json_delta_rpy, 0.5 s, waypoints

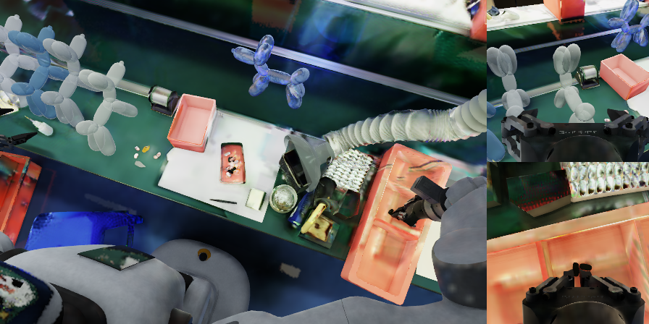R 434 -591 59, 3 10 -99, 94 -34 0, 9. L 296 463 275, 75 -29 -60, -37 -93 -2, 102. Camera 144 -198 966, 31 11 -94, 33 -95 0

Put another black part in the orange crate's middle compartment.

{"right": {"position": {"x": 0.6, "y": -0.9, "z": -13.7}, "rotation": {"roll": 0.1, "pitch": -0.2, "yaw": -0.1}, "grip": 0.05}}
